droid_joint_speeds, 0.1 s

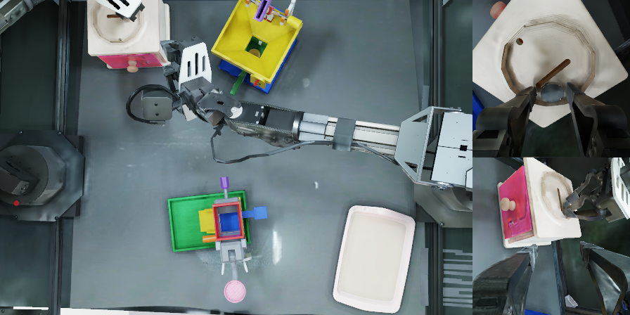R joints -12 31 -10 -72 28 30, 229 152 171, 59 67 -46, 67 -9 73, 44. L joints 58 9 11 0 61 7, 349 251 125, 11 -8 -99, 64 77 0, 36. Camera 6 -4 876, 5 3 -100, 1 -100 -3

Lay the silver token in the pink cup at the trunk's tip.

[0.02, 0.01, -0.02, 0.00, 0.05, -0.01, 0.26, 0.00, 0.00, 0.00, 0.00, 0.00, 0.00, 0.37]
